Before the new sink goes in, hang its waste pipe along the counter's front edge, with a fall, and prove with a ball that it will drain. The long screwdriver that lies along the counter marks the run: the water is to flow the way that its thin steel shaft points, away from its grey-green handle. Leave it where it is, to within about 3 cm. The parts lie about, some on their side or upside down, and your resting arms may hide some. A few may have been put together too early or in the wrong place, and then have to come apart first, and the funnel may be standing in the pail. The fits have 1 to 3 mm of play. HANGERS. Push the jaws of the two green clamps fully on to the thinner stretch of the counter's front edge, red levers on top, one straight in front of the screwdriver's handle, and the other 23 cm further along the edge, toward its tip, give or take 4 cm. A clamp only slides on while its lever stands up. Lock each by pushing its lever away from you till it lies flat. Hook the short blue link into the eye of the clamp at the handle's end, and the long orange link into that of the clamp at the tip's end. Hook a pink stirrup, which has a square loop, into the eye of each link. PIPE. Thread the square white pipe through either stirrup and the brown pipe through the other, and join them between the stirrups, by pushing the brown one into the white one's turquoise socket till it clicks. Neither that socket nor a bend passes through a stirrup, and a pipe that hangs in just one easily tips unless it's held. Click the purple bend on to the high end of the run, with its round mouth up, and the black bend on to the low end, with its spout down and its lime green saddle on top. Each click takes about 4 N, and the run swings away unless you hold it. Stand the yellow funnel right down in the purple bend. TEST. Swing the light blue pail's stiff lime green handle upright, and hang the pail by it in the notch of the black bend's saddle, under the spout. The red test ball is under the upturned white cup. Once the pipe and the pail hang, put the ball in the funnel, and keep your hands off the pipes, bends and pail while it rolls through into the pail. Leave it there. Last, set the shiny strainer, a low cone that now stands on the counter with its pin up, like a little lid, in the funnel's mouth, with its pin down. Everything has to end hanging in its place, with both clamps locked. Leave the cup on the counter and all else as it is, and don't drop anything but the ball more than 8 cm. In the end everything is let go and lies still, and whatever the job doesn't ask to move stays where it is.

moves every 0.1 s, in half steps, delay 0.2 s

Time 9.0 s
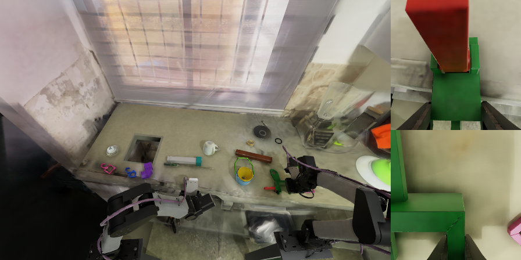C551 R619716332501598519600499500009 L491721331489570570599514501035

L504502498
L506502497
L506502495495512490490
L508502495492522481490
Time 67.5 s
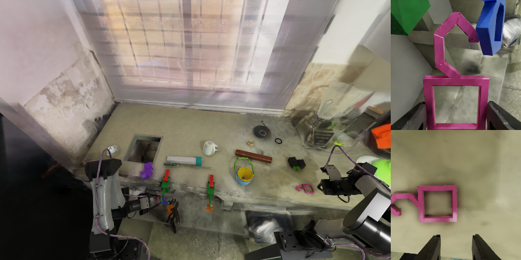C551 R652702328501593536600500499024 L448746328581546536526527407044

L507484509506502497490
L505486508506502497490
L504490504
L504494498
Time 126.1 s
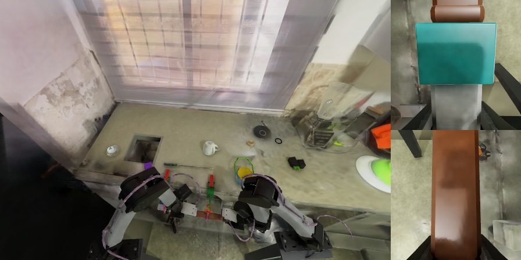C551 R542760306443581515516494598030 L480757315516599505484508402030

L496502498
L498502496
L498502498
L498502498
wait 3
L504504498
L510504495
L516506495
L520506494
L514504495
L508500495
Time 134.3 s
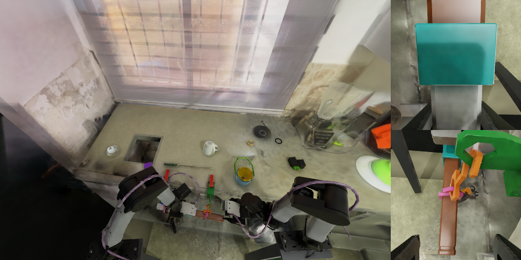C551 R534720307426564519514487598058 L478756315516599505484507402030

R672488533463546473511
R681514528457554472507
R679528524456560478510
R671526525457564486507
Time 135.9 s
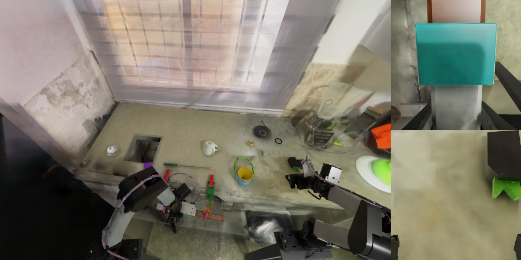C551 R633707347495572569600500507089 L478756315516599505484507402030

R541470551523506488500
R527470534517504490500
R520468522513504493500
R516472517510504495500
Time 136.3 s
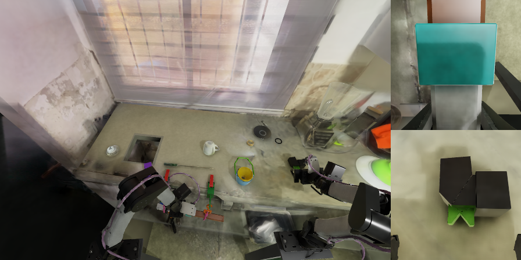C551 R639706354501566575600495503089 L478756315516599505484507402030

R513478513508504495500
R513480511508504497500
R511482509506502497500
R507486505
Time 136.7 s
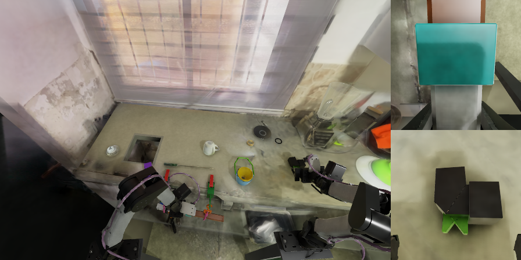C551 R640705355502564576600493503089 L478756315516599505484507402030

R502490504
R500494500
hold
hold
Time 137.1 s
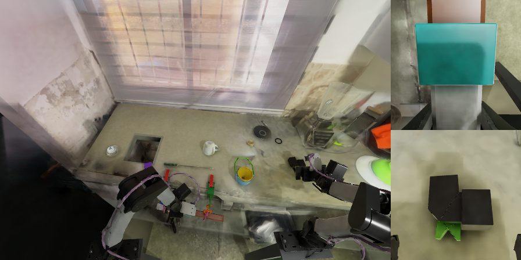C551 R641703356504563578600492502089 L478756315516599505484507402030

hold
hold
R498502498
R498502498
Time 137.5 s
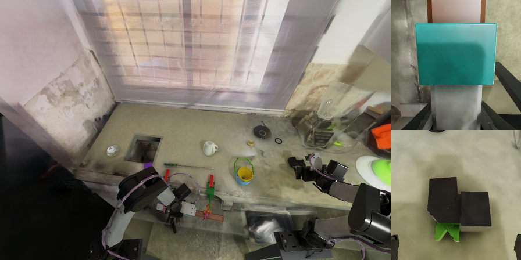C551 R641703356504563578600492502089 L478756315516599505484507402030

hold
hold
hold
hold
R499514516500502500500
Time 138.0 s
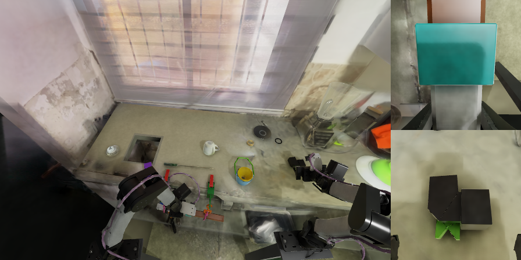C551 R641703356504563578600492502089 L478756315516599505484507402030

R501530530
R504544544500506500500
R507550550502506498500
R510536549504506496500
R512524547507506493500
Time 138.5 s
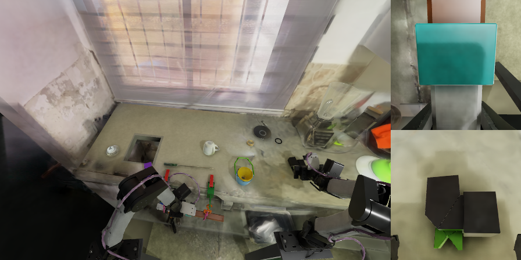C551 R641709360503565576600495501089 L478756315516599505484507402030

R512516543507504493500
R507520535505504493500
R506518522
R503514512
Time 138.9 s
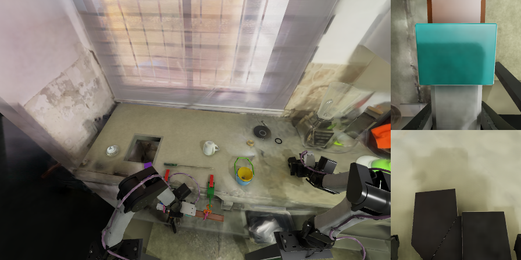C551 R642712366505563577600494499089 L478756315516599505484507402030

R503510506
R500510504
R498514502
R498514500
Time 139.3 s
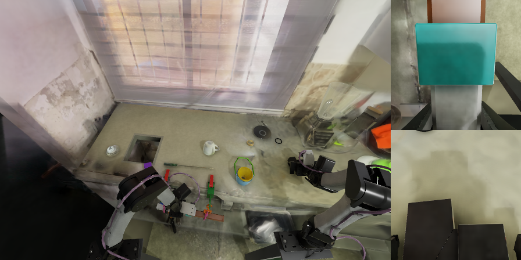C551 R643712367506562578600493498089 L478756315516599505484507402030

R498512500
R500508500
R500504500
R500504498
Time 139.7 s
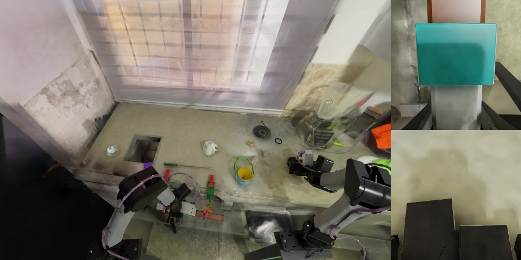C551 R643714368507562578600492498089 L478756315516599505484507402030

hold
R498502498
R498502496
R498504496
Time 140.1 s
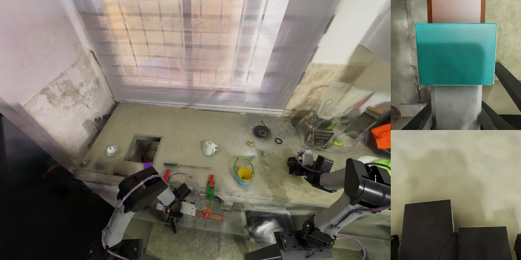C551 R643714368507562578600491498089 L478756315516599505484507402030

R498504496
R498504496
R498502496
R498504496
R498502496
R498502496
R498504496
R498502498
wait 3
R500500500500500502468
R500500500500500502468
R500500500500500500483
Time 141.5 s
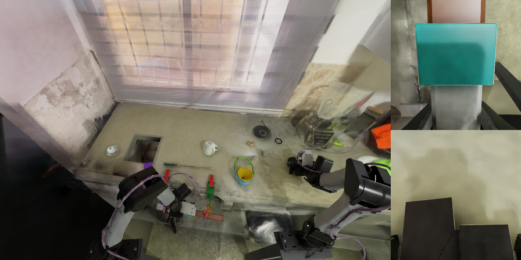C551 R643714368507562578600491498074 L478756315516599505484507402030

R500500500500500500491
R500500500500500500491
R500500500500500500491
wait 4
R500476500
R500452500
R497414506497492494490
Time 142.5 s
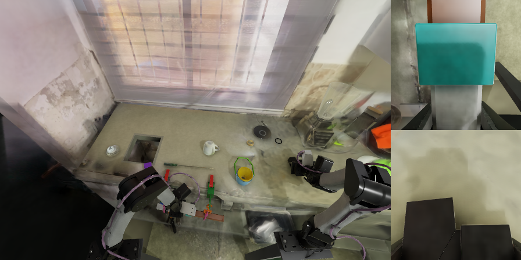C551 R643714368507563578600492498067 L478756315516599505484507402030

R496380520499484486490
R485370532489464469490
R470384527476448454490
R458430504459440447490
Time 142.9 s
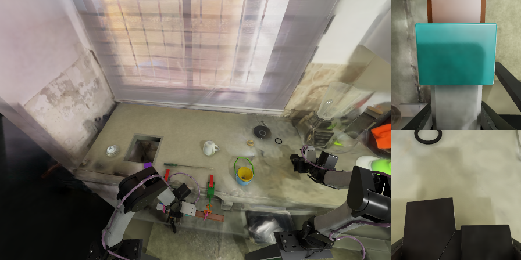C551 R642703369506563577599489501067 L478756315516599505484507402030

R458466480447438445490
R464496457439438443490
R471508448437438444490
R481524442435438444490
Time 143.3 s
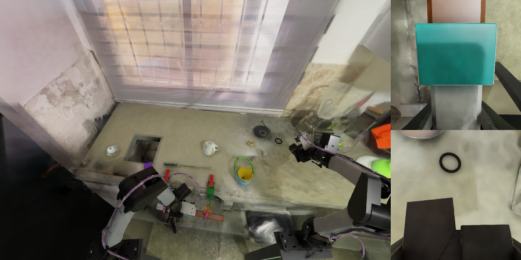C551 R636689375501572569590469531067 L478756315516599505484507402030

R486536435431438446490
R494540430429438446490
R500536430429436448490
R508530429429436450490
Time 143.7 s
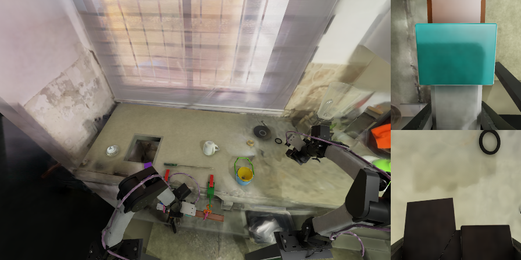C551 R630693368505591542563465569067 L478756315516599505484507402030

R513528426429436452490
R517524426429436452490
R522520428428434454490
R526516429426434455490
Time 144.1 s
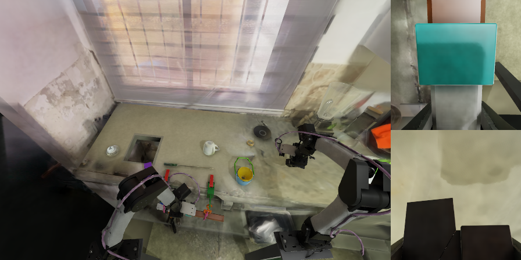C551 R628699362514597518536478591067 L478756315516599505484507402030

R530510433426434457490
R534506437426434457490
R537502438424434459490
R537502448428438462490
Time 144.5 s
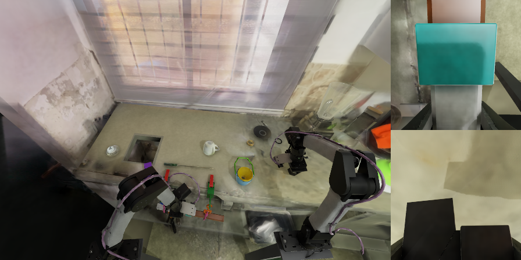C551 R629705354532595494504505600067 L478756315516599505484507402030

R536502455435444466490
R531506465449458474490
R526512472462470481490
R522516474471480487490
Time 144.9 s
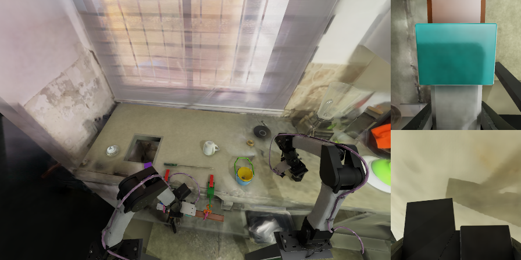C551 R631709349549585480481533593067 L478756315516599505484507402030

R516520476477486490490
R514512479481488492490
R510504481483490493490
R510504481484492495490
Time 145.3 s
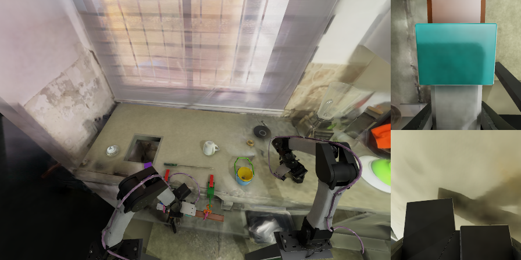C551 R633713348555580477476541588067 L478756315516599505484507402030

R508504481484494497490
R508504481486494495490
R508504481486494495490
R506504481486496497490
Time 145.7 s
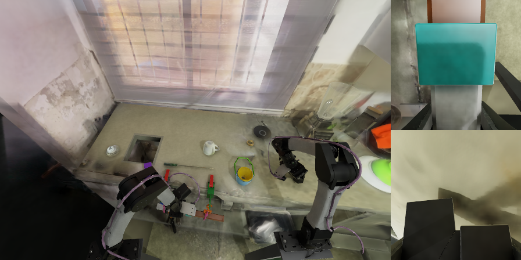C551 R634713348556580478476542588067 L478756315516599505484507402030

R502504482488498499490
R501502484490498501490
R499502484492500503490
R499502486492500503490
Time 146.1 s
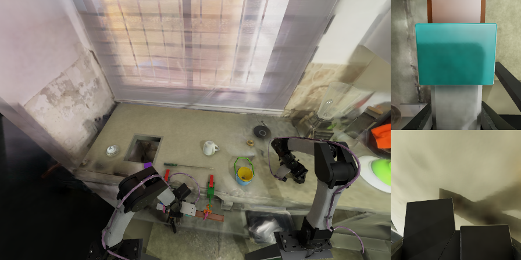C551 R635713347558578477475545586067 L478756315516599505484507402030

R497502486494502503490
R497502490494502503490
R497502492
R497500494
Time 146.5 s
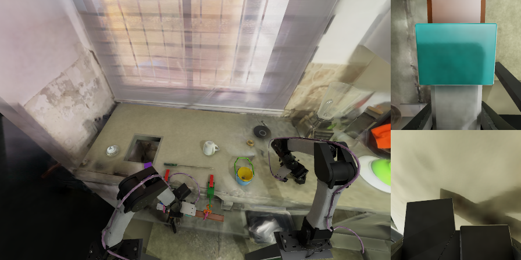C551 R635713346559577476474546585067 L478756315516599505484507402030

R496500498
R496500498
hold
hold
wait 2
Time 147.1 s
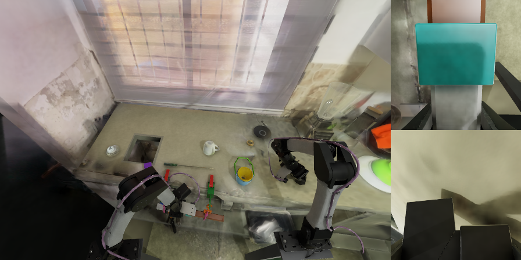C551 R635713346559577474474548584067 L478756315516599505484507402030

hold
hold
hold
hold
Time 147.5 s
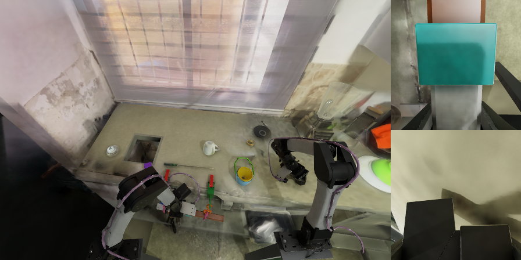C551 R635713345558577474475548584067 L478756315516599505484507402030

R500500504
hold
R500502504502500500520
R498502504502498500520
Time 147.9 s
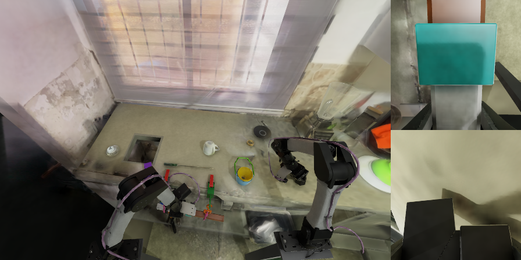C551 R634713345558577473475548584067 L478756315516599505484507402030

R503498506504498498514
R503500514508498497500
R503502514508498497500
R503502512508498497500
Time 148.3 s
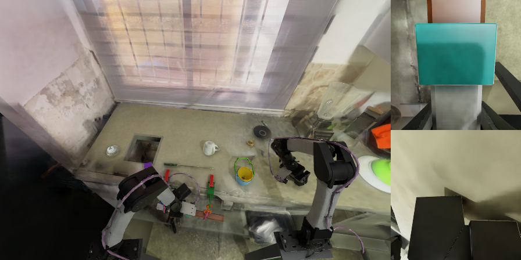C551 R634713344557577471475550583085 L478756315516599505484507402030

R505502512508498497500
R505502514508498499500
R490482519508498497500
R474464524508498499500
R465444531512506499500
R465426531516512497500
R484426520526534496500
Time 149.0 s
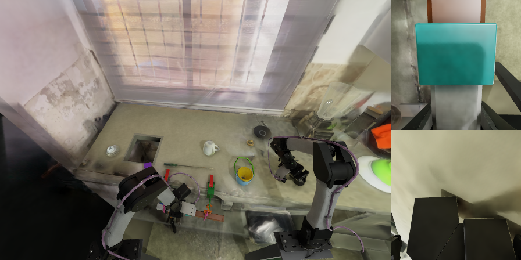C551 R630711346554580472473547584085 L478756315516599505484507402030

R501430508534554495500
R514434501542570494500
R524434504548582494500
R529434505552588493493
